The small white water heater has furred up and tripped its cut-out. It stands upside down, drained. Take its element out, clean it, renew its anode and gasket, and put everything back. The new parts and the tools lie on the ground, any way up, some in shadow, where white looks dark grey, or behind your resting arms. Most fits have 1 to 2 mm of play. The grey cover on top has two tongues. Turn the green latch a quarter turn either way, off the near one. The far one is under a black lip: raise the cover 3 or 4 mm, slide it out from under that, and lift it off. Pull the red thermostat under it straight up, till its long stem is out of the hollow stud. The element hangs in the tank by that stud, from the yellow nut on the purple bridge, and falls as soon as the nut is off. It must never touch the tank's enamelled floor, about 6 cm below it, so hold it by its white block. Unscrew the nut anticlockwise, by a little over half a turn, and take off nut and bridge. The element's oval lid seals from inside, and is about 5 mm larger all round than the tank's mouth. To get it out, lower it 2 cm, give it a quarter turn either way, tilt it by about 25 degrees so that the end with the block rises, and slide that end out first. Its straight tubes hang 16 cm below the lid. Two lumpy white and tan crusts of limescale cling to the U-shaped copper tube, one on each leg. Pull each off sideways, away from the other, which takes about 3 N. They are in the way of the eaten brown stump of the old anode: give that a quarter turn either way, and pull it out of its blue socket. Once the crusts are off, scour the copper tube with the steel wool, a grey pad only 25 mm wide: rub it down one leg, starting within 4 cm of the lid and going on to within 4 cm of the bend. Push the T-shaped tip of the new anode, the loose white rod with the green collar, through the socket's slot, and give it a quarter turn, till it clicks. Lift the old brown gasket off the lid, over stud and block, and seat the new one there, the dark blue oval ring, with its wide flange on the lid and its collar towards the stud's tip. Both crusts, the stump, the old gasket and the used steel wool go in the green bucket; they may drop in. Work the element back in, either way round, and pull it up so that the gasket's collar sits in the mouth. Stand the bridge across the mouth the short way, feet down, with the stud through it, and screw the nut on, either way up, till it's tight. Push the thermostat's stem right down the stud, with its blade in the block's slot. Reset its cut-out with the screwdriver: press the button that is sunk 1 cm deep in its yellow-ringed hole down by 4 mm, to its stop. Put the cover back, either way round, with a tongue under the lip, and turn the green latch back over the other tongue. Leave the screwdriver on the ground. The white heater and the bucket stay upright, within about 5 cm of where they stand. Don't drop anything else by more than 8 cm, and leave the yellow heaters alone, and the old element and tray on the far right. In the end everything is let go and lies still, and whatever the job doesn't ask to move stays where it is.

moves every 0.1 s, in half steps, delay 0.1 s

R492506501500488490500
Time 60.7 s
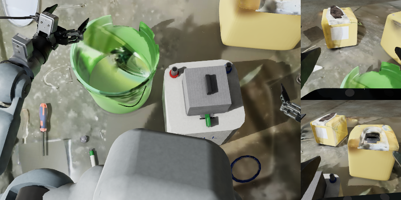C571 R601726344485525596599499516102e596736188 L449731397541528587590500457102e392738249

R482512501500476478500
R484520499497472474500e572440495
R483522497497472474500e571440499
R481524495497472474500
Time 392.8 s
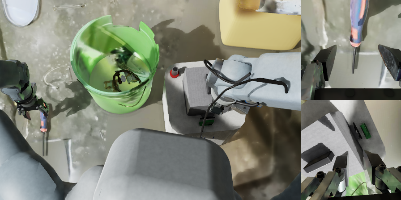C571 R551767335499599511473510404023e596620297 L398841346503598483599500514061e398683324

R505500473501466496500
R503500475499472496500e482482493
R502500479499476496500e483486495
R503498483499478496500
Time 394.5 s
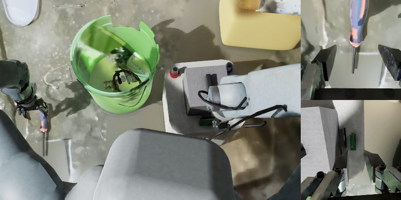C571 R552777329500599511511511401023e593624302 L398841346503598483599500514061e398683324

R499558504
R499538504
R501530504
R501528506
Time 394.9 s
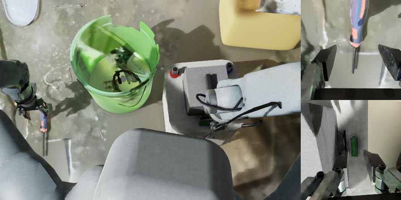C571 R552785330499599511511511401023e594632308 L398841346503598483599500514061e398683324

R501528504
R500522502e510524510
R500518502e511522506
R498514502
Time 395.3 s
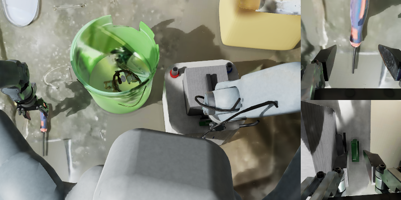C571 R552790330500599510511510401023e594636311 L398841346503598483599500514061e398683324

R499514504
R501514504
R501514504
R501508504500500500477
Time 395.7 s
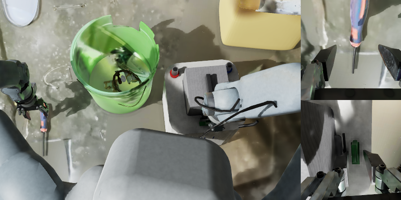C571 R552792331499599510510510401023e595639312 L398841346503598483599500514061e398683324

R500504502500500500477
R500502502500500500486
R502502498500500500492
R502502498500500500492
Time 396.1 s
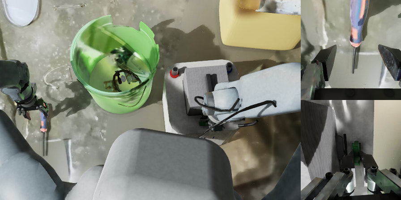C571 R552793331499599511510511401009e598641311 L398841346503598483599500514061e398683324

R502502498500500500492
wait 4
R502502498499544504492
R502502498498590511492
R500502498498606513492
R500502498498604511492e535530489
R500502500498604511492e517518495
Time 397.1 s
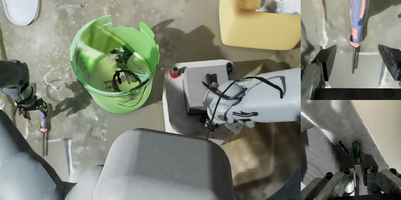C571 R552793330499600510442507419009e608648309 L398841346503598483599500514061e398683324

R500502502500604510492
R500502500500604510492
R500502500500604510493
R500502500499560506515e532534486
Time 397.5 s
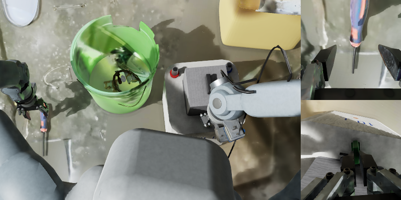C571 R551793330499600510401501483008e612653307 L398841346503598483599500514061e398683324

R500502500500516502515e519522492
R500500500500502500513
hold
hold
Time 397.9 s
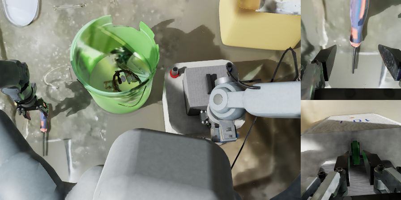C571 R551793330499600510401500490021e615655305 L398841346503598483599500514061e398683324

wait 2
R502474498
R501450496
R499422496
R499410494
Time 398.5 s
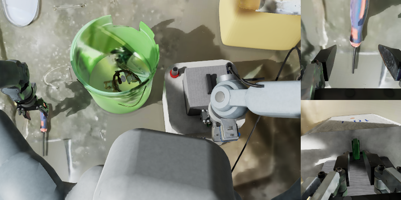C571 R552785329500600509400500491021e617651301 L398841346503598483599500514061e398683324

R499410496e529462450
R499418496e530472452
R497436494
R497450496
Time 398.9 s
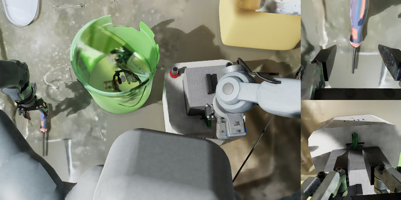C571 R552769328499600509400500490021e621644294 L398841346503598483599500514061e398683324

R500474498
R500490500
hold
hold
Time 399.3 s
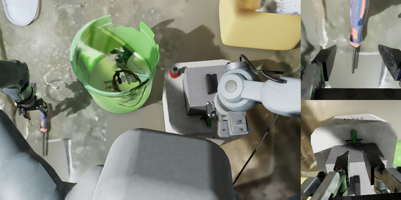C571 R551766328499600510400500490021e622642291 L398841346503598483599500514061e398683324

hold
hold
hold
hold
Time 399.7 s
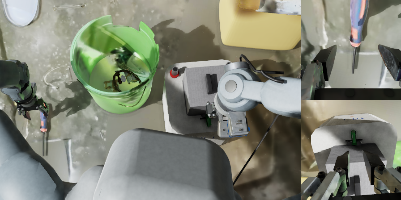C571 R551766328499600510401500490021e622642291 L398841346503598483599500514061e398683324

hold
hold
hold
hold
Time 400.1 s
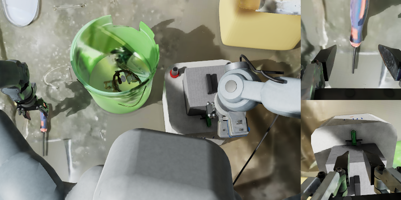C571 R551766328499600510401500490021e622642291 L398841346503598483599500514061e398683324

hold
hold
hold
hold
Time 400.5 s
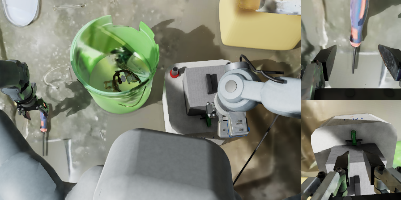C571 R551766328499600510401500490021e622642291 L398841346503598483599500514061e398683324

done
